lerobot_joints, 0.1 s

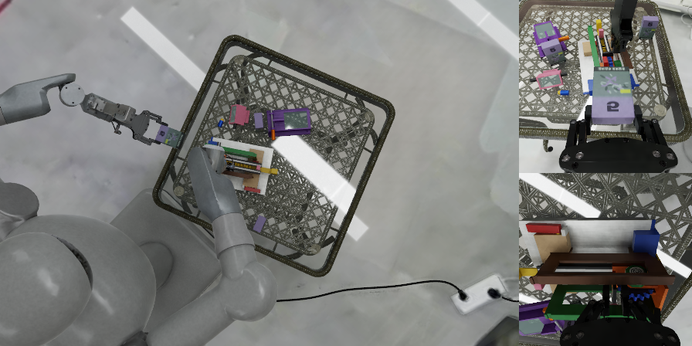R joints 98 9 -118 -76 -27 -51 42, 445 8 115, 8 5 -100, -56 83 0, 13. L joints -31 85 55 -111 -58 3 -38, 380 198 183, 37 -79 -49, -91 -42 -1, 50. Camera 414 -191 1491, 7 7 -99, 71 -70 0
{"right_j1.pos": 98.2, "right_j2.pos": 9.1, "right_j3.pos": -117.9, "right_j4.pos": -76.1, "right_j5.pos": -27.2, "right_j6.pos": -50.9, "right_j7.pos": 42.1, "right_grip.pos": 19, "left_j1.pos": -31.4, "left_j2.pos": 85.0, "left_j3.pos": 55.4, "left_j4.pos": -110.9, "left_j5.pos": -57.8, "left_j6.pos": 3.0, "left_j7.pos": -37.9, "left_grip.pos": 72}

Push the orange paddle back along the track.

{"right_j1.pos": 97.2, "right_j2.pos": 8.6, "right_j3.pos": -118.1, "right_j4.pos": -75.4, "right_j5.pos": -28.1, "right_j6.pos": -50.4, "right_j7.pos": 41.8, "right_grip.pos": 20, "left_j1.pos": -31.4, "left_j2.pos": 85.0, "left_j3.pos": 55.4, "left_j4.pos": -110.9, "left_j5.pos": -57.8, "left_j6.pos": 3.0, "left_j7.pos": -37.9, "left_grip.pos": 10}
